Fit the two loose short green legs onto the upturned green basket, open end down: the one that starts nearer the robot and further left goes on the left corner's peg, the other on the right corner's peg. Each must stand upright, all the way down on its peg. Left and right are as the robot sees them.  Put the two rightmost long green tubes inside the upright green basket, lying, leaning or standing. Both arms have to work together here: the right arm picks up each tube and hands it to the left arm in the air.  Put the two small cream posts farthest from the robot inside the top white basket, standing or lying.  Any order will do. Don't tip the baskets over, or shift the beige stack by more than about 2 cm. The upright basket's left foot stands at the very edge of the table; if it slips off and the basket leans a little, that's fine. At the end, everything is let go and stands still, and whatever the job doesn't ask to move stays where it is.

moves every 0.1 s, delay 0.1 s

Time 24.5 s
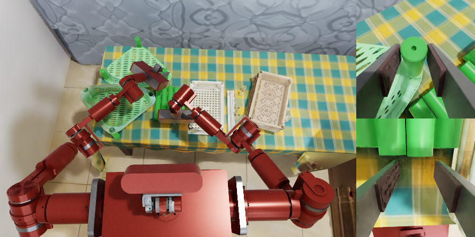C570 R495812355508599511600493496038e547745313 L479794415546571553576499435028e400743322

L501509500
L500509500
L500509500
L500507499
L499504498
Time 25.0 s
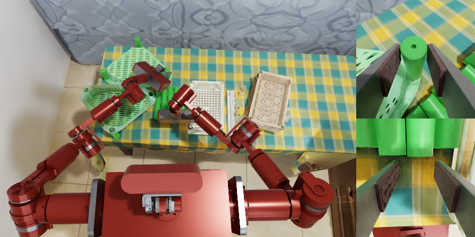C570 R495812355508599511600493496038e547745313 L481795416548569555575500434028e401743321

L499504498
L499504498
L499503498
L499503498
L498504498
L499504498
L499498498
L498493498
L497494499501499497490
L496495500504500495490
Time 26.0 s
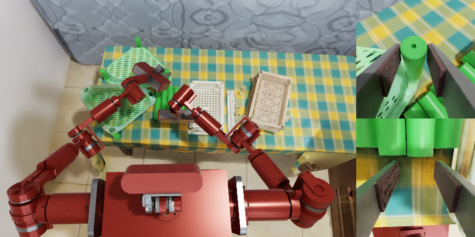C570 R495812355508599511600493496038e547745313 L480795415548569554576498435028e400745321

L496497499504500495490
L496498499504500496490
L498500499
hold
hold
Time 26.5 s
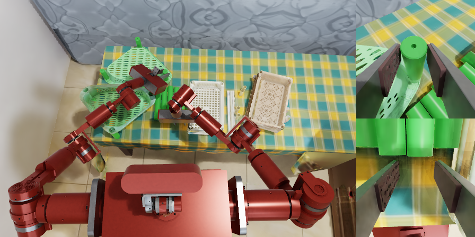C570 R495812355508599511600493496038e547745313 L479794414552563558576498434028e396749318

hold
L500502502
L501504503
L501506502
L501508500
L500508499
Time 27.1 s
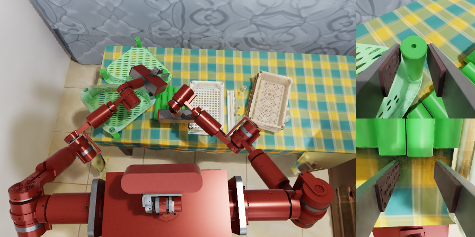C570 R495812355508599511600493496038e547745313 L478796415552563558576498435028e396749318

L500507500
L500504500
hold
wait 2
R502505502 L500502500
R504509504499500500500 L500503500
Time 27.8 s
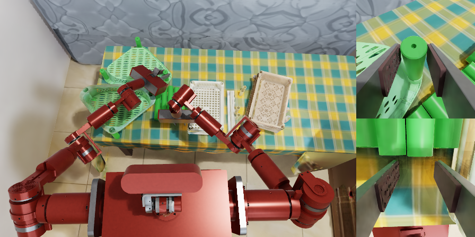C570 R495813355507599511600493496038e547745313 L479798416552562558576498435028e397749317

R503506507
R500501510
R499499507 L500501500500500500516
R500500502 L500501500500500500516
L500500500500500500507
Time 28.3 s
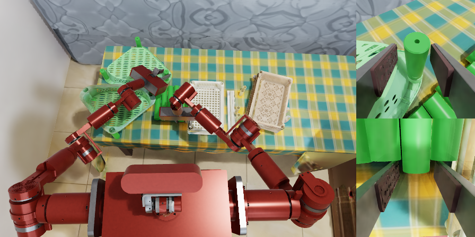C570 R497815359508599511600492496038e547744314 L478799416552563558576498435043e397749317

hold
hold
hold
R500500500500500500479 L498491497
R500500500500500500479 L495483494
R498485499500500500490 L490475488499502501507
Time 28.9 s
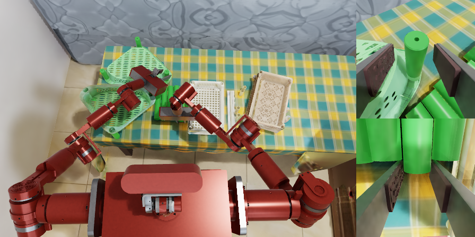C570 R497815359508599511600492496027e548743315 L478795414552563558576498435043e393748318

R497471498500500500491 L487467482499505502507
R501455501505494503491 L482469473497512506500
R504443504509488505492 L479468466497518508500
R505453506509481505490 L477472460496522510500e468478510
R508467508508476505490e523507505 L475475457496524511500e474476510
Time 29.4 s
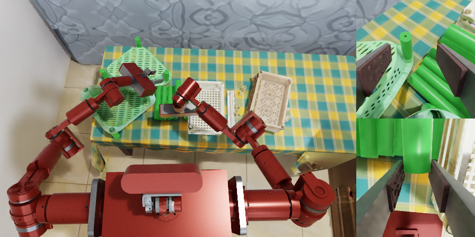C570 R496791359498598521599498515026e554742319 L468780398556573540555502417050e378740322

R505482507504468504490e522507504 L474477455495525511500
R502495506501461501490 L476476455495526511500
R502499506501456501490 L481479457495524511500
R502498506501454501490 L485482459495522510500e503480510
R502498505501457501490 L498489467497517508500e514492507
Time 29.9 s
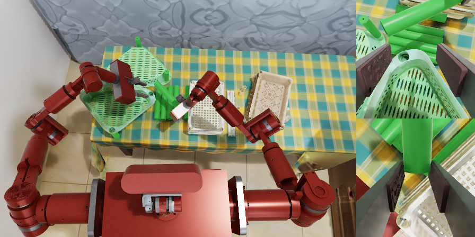C570 R498787362479597516560500580026e565742323 L457768374551586506511501401050e371727328

R502498506500461501490e505494505 L511495474498513506500
R502498505500468500490e498495503 L521503481499508503500
R502498503500475501490 L528507489
R500498501500482501490 L524507493e525512499
R501499502500489500490 L518506495e523513498
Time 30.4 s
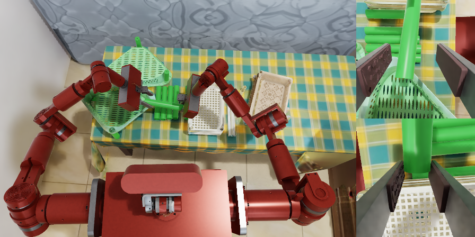C570 R498786364473596502508500600026e568739326 L467769365547588499498500400050e379726330

R500500501500494500490e495501498 L509503497
Re495504497 L502500499
hold
hold
hold
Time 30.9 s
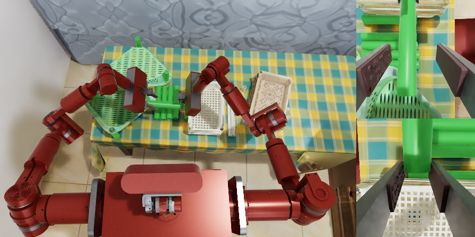C570 R499785365473596501503499600026e568738327 L470770364547588498498499400050e384730329

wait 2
L505509502
L509518504
L510521504
L511522503e517514494
Re493505495 L509519503e517514494
Re492506494 L508515502
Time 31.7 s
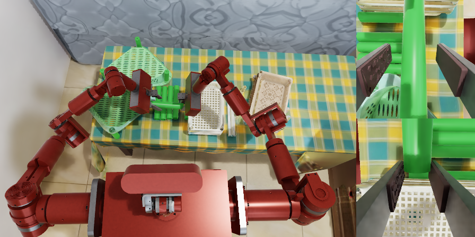C570 R499785366473596502502499600026e567738326 L474780366547588499498499400050e388734328

L504508501
L501502500
L500500500500501501467
L501500500500501501467
L501500500500500500482
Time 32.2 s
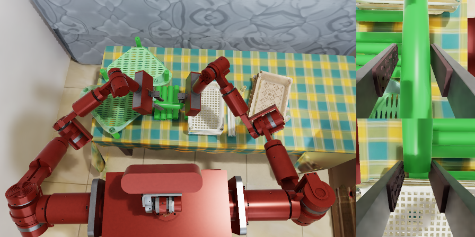C570 R499785366473596502503499600026e566739325 L476782366547589498498499400028e390736327

L500500500500500500490
L499501500500500500490
L500500500500500500490
R500500500500500500517
R500500500500500500517
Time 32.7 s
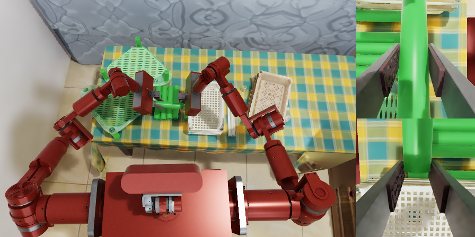C570 R499785365473596501503499600035e566739325 L475782366546589498498499400027e390735327

R500500500500500500507
hold
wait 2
R506497499500503499495 L487498501
R512494497500506499495 L474497502
R507497499499518498500 L460498509499501498490
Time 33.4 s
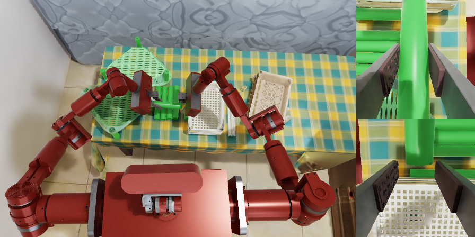C570 R500784364473596502506499600039e564740324 L470781367546589499498499400027e386736326

R500501501499528497500 L450500515499501496490
R497503500498537496500e479507488 L445502520500501496490e468504491
R497503500497545495500e471504488 L445503522500501495490e473501492
R497503500498548494500 L446503522499501495490
R495502500498548493500 L446502523499502495490
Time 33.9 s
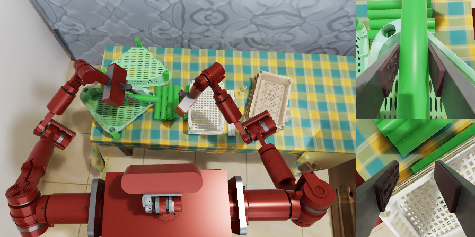C570 R501785365488598514574499567039e556742320 L442783377554584496494499400027e371735323

R496502500497545494500 L450507521499501495490
R496502499498544495500 L455511519500501496490
R497509500499535496500 L469524514
R497515501499526496500 L481537510
R498527501499514498500 L490535505
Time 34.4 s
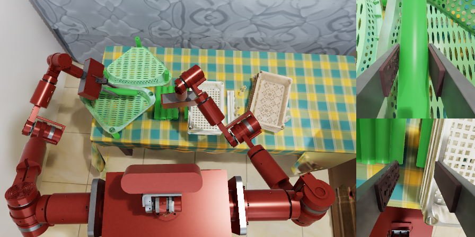C570 R499790364507599511600493500039e544737317 L421793386558581495492499400027e365731323

R499536502500504500500 L494529502
R500531501 L498522501
R500522501 L500517500
R500511501 L501509500
R500502500 L501502500
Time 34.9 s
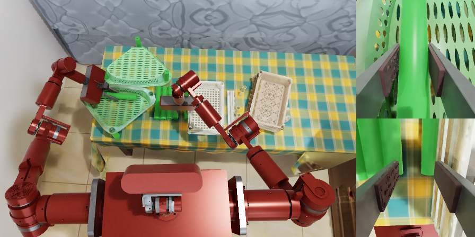C570 R498803365507599510600493496039e544739316 L419804386558581494492499400027e369732324

hold
hold
hold
R509505504502500499462 L500500500500500500514
R517511508503500498462 L500500500500500500511
R514512505502500498478
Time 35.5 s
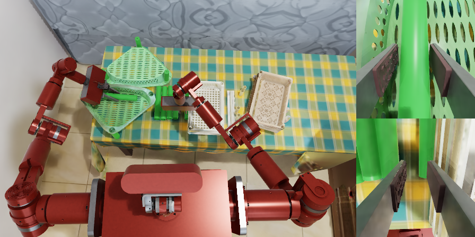C570 R502805367509599513600492495002e545740315 L420804386558581495492499400039e369733324

R508511502
R505511501
R503510500
R501506500
hold
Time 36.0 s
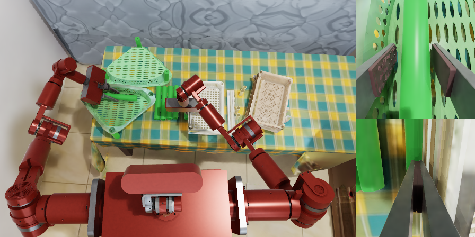C570 R504809368509599514600491495000e547743314 L420804386558581495492499400038e369733324

hold
hold
L498488500
L496475500
R496500500 L495466500
R491500501 L494462500
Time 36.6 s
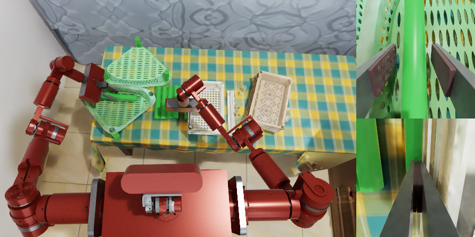C570 R504810368510599514599491495000e547743314 L419795386558581494492499400038e366731324

R488500501 L495470501
R487500501 L497480501
R491496500 L499490500
R494492500
R507496499
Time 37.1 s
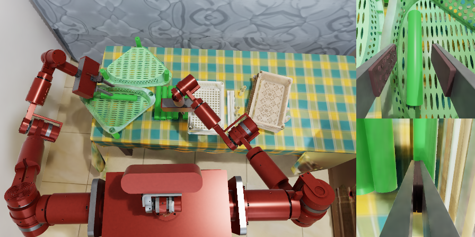C570 R499809368509599514600491496000e545740315 L417786386558581495492499400038e363728324

R518498499
R514503499
R505508500
R497505500
R492501500
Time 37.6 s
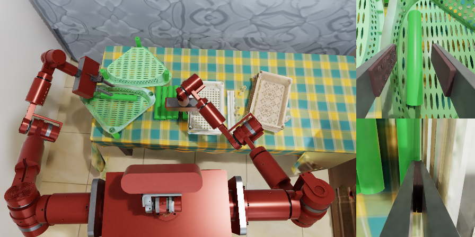C570 R504809369510599514599491495000e548742316 L417786386558581495492499400038e363728324

R488500500
R486500501
R491489497500500500536
R495478492500500500536
R499483487500500500523
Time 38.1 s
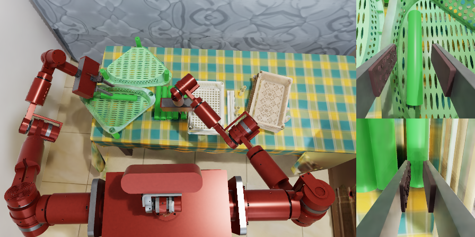C570 R498806367510598514599490496033e544739316 L417786386558581495492499400038e363728324

R502490483
R502496489
R501500497
hold
hold
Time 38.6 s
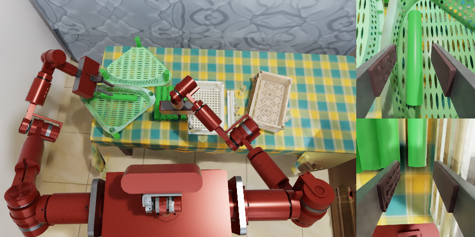C570 R498803362510599514600491496036e546742315 L417786386558581495492499400038e363728324

hold
R502509504499501501500 L505497497500500500512
R504518508498501503500 L509494495500499501512
R503520506498501502500 L511493494
R501518502 L512493493500500501500
R500516500 L516490491500500502500
